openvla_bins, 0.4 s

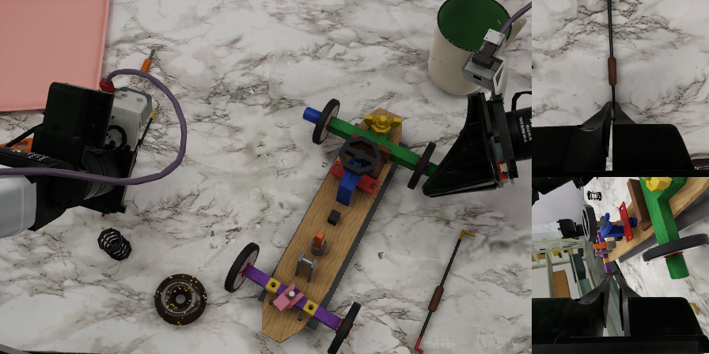R 200 6 621, -89 19 42, 45 14 88, 13. L -213 18 746, 6 -9 99, 96 29 -3, 3. Camera 697, -5 -41 -91

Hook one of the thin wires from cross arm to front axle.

120 122 107 128 128 126 36 130 122 110 127 132 130 0
